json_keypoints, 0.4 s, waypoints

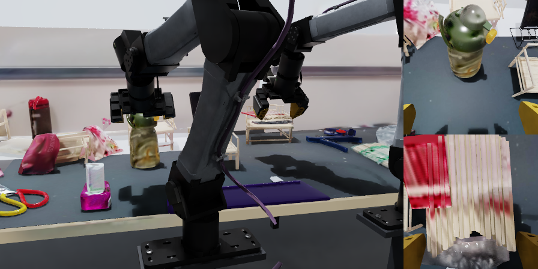R 353 -93 154, 45 -5 -89, -9 -100 1, 84. L 333 285 173, 79 -10 -60, -8 -100 5, 93. Camera -497 368 339, 93 -26 -25, -27 -96 0
{"right": {"points": [299.6, -86.2, 260.8, 358.0, -40.7, 153.0, 348.7, -144.4, 154.5]}, "left": {"points": [237.4, 296.6, 245.5, 327.9, 228.7, 176.3, 337.2, 341.1, 170.3]}}

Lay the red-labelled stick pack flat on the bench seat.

{"right": {"points": [283.1, -43.3, 263.9, 346.2, -20.5, 159.5, 337.6, -83.3, 159.8]}, "left": {"points": [258.9, 305.5, 206.5, 358.7, 230.9, 161.1, 377.4, 342.3, 159.7]}}
